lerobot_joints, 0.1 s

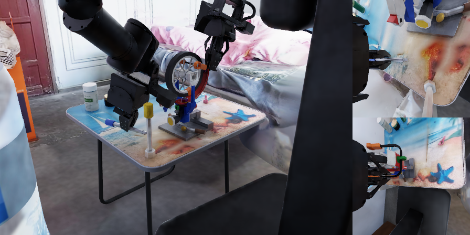R joints -76 -44 95 -131 105 -64 0, 291 -55 219, 0 36 -93, -100 3 1, 5. L joints -62 40 -112 -93 -44 7 -56, 426 178 40, 27 10 -96, -34 94 0, 12. Camera -349 657 461, 69 -61 -40, -66 -75 0
{"right_j1.pos": -76.4, "right_j2.pos": -43.9, "right_j3.pos": 94.7, "right_j4.pos": -130.7, "right_j5.pos": 105.5, "right_j6.pos": -64.2, "right_j7.pos": -0.5, "right_grip.pos": 5, "left_j1.pos": -61.9, "left_j2.pos": 39.9, "left_j3.pos": -111.9, "left_j4.pos": -93.2, "left_j5.pos": -43.6, "left_j6.pos": 7.3, "left_j7.pos": -55.8, "left_grip.pos": 12}

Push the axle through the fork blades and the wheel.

{"right_j1.pos": -76.4, "right_j2.pos": -43.9, "right_j3.pos": 94.7, "right_j4.pos": -130.7, "right_j5.pos": 105.5, "right_j6.pos": -64.2, "right_j7.pos": -0.5, "right_grip.pos": 0, "left_j1.pos": -62.7, "left_j2.pos": 39.1, "left_j3.pos": -113.7, "left_j4.pos": -92.6, "left_j5.pos": -42.7, "left_j6.pos": 8.4, "left_j7.pos": -54.6, "left_grip.pos": 0}
